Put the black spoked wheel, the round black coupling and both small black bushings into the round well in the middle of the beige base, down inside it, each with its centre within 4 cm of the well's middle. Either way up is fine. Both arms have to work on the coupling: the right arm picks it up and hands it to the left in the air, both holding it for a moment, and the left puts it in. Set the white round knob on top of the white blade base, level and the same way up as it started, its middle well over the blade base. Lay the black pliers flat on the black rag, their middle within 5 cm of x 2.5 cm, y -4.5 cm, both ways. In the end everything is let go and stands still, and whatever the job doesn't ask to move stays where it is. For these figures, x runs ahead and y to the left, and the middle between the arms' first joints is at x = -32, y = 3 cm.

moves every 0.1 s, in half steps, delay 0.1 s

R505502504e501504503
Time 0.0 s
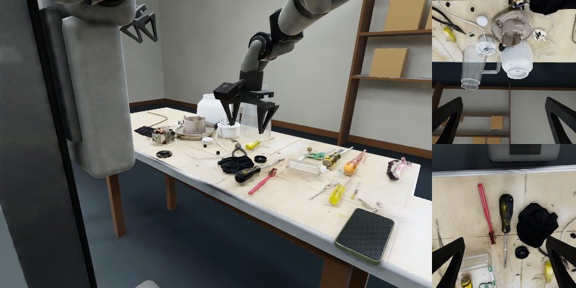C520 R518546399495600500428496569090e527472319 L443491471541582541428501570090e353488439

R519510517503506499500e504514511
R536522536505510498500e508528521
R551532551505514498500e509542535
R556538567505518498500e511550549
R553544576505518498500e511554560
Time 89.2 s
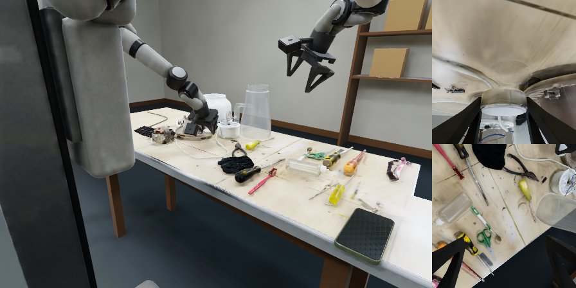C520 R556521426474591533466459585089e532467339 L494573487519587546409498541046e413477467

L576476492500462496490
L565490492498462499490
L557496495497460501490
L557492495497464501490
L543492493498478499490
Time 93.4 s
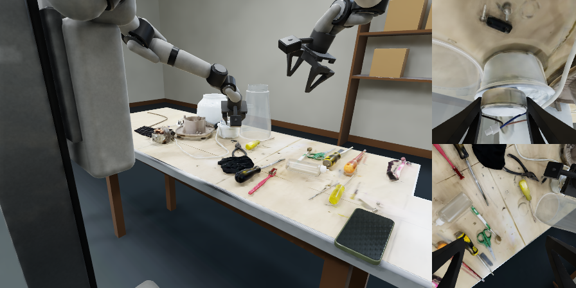C520 R556521426474591533466459585089e532467339 L517571504499586550400500498046e437486460

hold
hold
hold
hold
L500500500500500500514
L500500500500500500510
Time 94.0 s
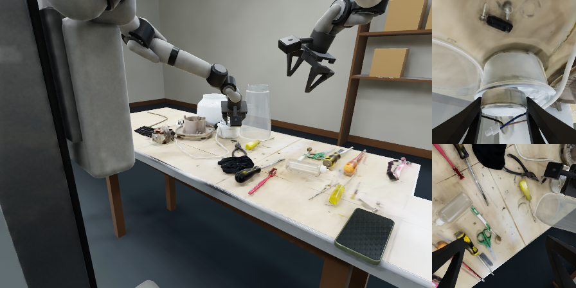C520 R556521426474591533466459585089e532467339 L517571504499586550400500498047e437487460

L500500500500500500507
hold
L499484488
L499468478
L498454464
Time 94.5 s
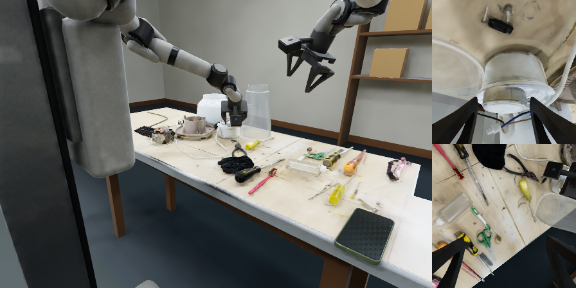C520 R556521426474591533466459585089e532467339 L517570502499587550400500499056e437486460

L498446466
L495464482
L494486499
L490498509
L489500506
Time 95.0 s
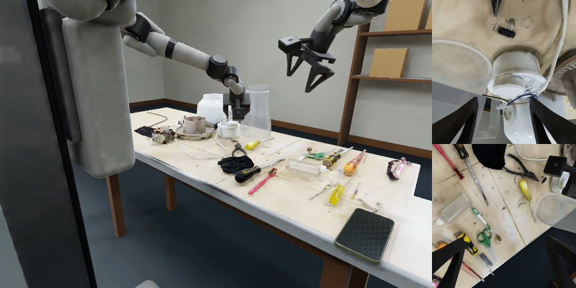C520 R556521426474591533466459585089e532467339 L519563495500587550400501500056e434483462

L491500505
L490500507
L493498506
L497498503
hold
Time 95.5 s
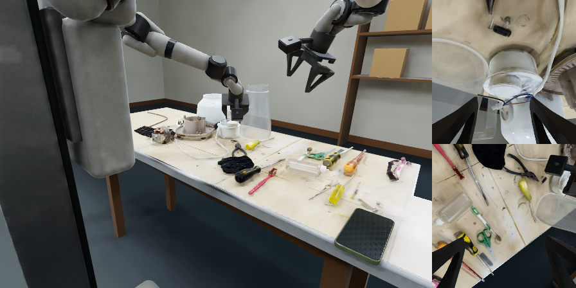C520 R556521426474591533466459585089e532467339 L517563496499586550400500498056e434482462

hold
hold
L502502475491502500500
L504504451482502501500
L507502431477504498500
L508504423474504499500
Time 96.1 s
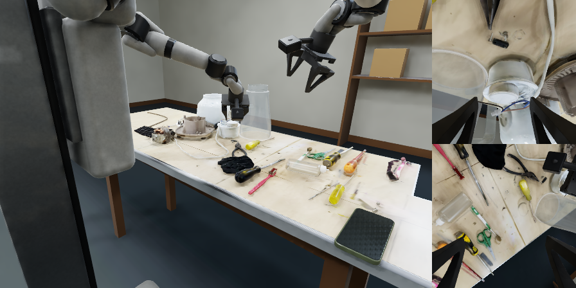C520 R556521426474591533466459585089e532467339 L517563490499590544400499499056e433482463

L505504434476504500500
L504508432476504500506
L503510425474504499506
L503508429476504500500
L505508430476504500500
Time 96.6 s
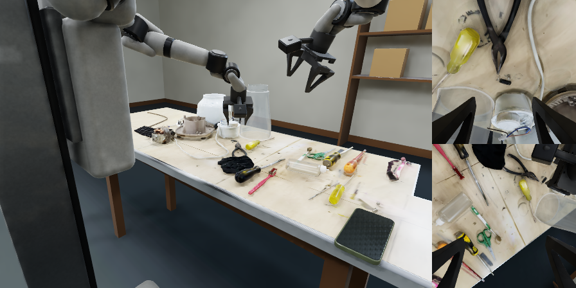C520 R556521426474591533466459585089e532467339 L519564471500597522400499502061e432484463

L505506425474504499500
L507506426476504500500
L506514437480504500500
L508520449483502499500
L508520449485504500500
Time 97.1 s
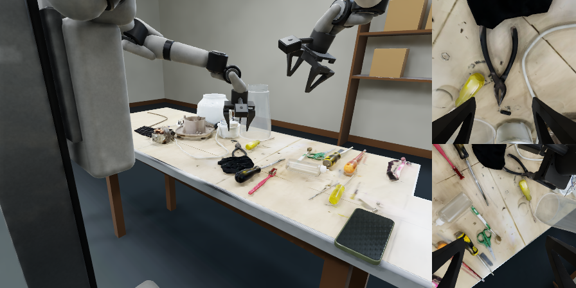C520 R556521426474591533466459585089e532467339 L519567458499600506400498503061e432487462

L509516460487504499500
L509516475493502497500
L508520488
L505520494
L506518492
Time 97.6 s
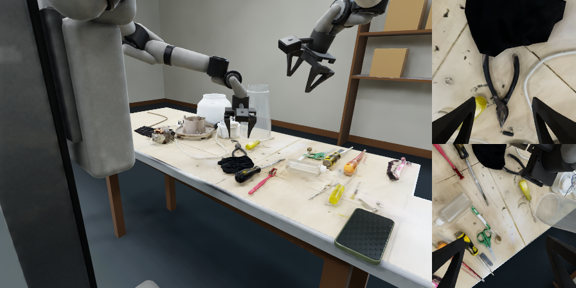C520 R556521426474591533466459585089e532467339 L519571453499600500400499503061e433490461

L506514492
L506514492
L505516494
L504516491
L504510491
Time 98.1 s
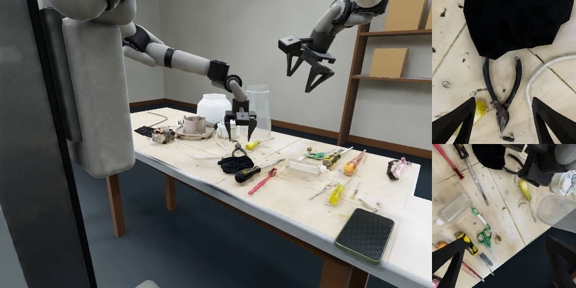C520 R556521426474591533466459585089e532467339 L519573453499600500400499503061e433491460

L504506491
L505502494
L504502495
L504504495
L504502495
L504502495
L503502497
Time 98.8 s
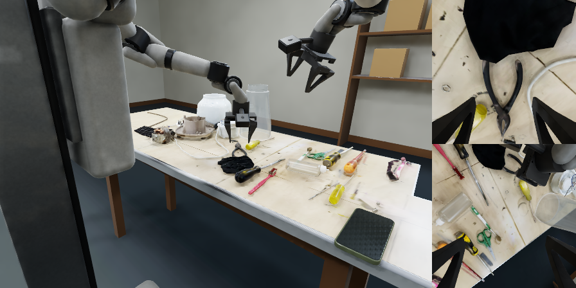C520 R556521426474591533466459585089e532467339 L520574452500600500400500504061e434492460

hold
hold
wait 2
L500512496500502500508
L500520491500504500508
L498522490500504500505
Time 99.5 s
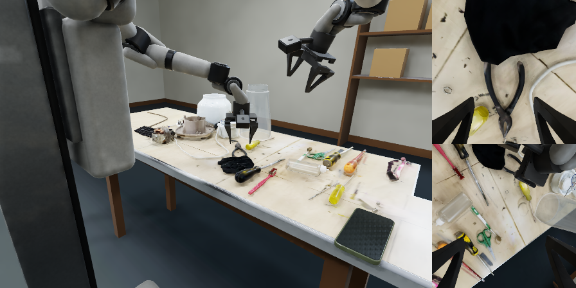C520 R556521426474591533466459585089e532467339 L520576451500600500400500505068e434493459

L497516492
L500512496
L501512498
L499514497
L499514497
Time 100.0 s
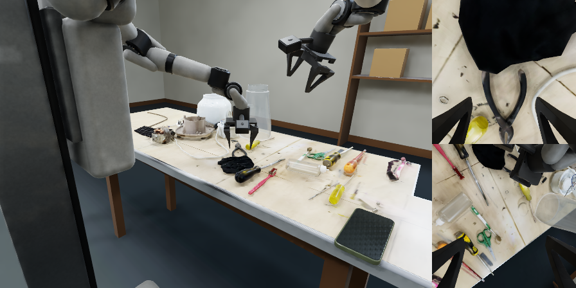C520 R556521426474591533466459585089e532467339 L520579450500600500400500506068e435494458

L499514497
L499512497
L499508497
hold
hold
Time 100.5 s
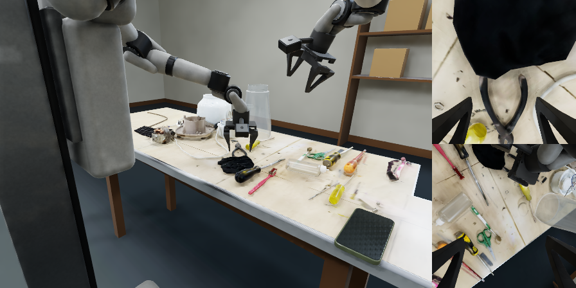C520 R556521426474591533466459585089e532467339 L520581450500600500400500506068e435496458

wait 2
L499512497
L500522500
L499522497
L499516497
L503506499500500500474
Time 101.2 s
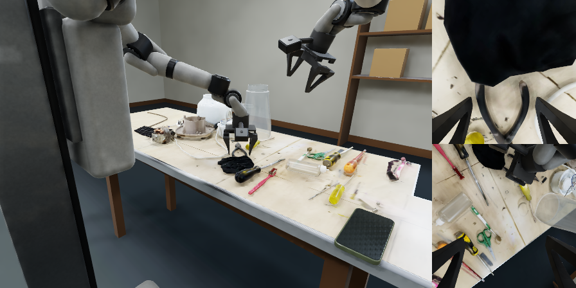C520 R556521426474591533466459585089e532467339 L520585450500600500400500506068e436497457

L503502499500500500474
L500498500500500500485
L500498500500500500488
L500498500500500500488
L499500502500498500488
L500482504
L500468509
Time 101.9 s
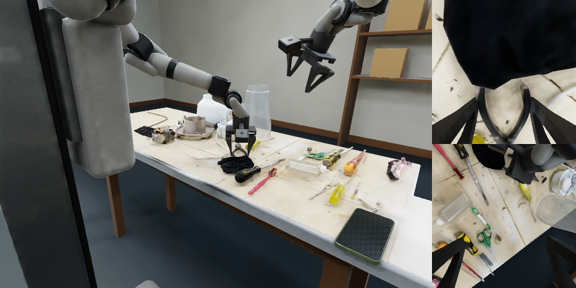C520 R556521426474591533466459585089e532467339 L520585450500600500400500506055e436497457

L501446507
L502430510
L497432488503506499490
L487446466503514499490
L483468464502514501490
